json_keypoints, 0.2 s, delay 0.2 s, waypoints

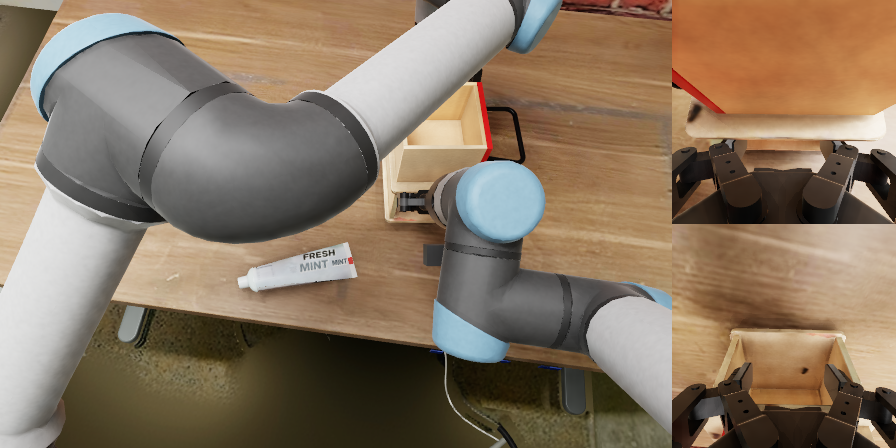R 497 -101 88, 44 7 -89, -15 99 0, 68. L 639 -80 89, -53 -9 -84, -16 99 0, 68. Camera 143 -2 745, 41 7 -91, 15 -99 -1
{"right": {"points": [443.9, -109.3, 194.9, 503.8, -143.9, 87.5, 490.2, -57.2, 87.8]}, "left": {"points": [702.6, -69.5, 190.4, 631.6, -36.5, 89.4, 645.6, -123.4, 89.5]}}

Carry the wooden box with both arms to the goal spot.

{"right": {"points": [436.2, -120.9, 194.5, 493.5, -161.3, 87.6, 488.0, -73.5, 87.7]}, "left": {"points": [694.8, -103.5, 186.7, 625.8, -66.3, 85.7, 634.4, -154.0, 85.9]}}
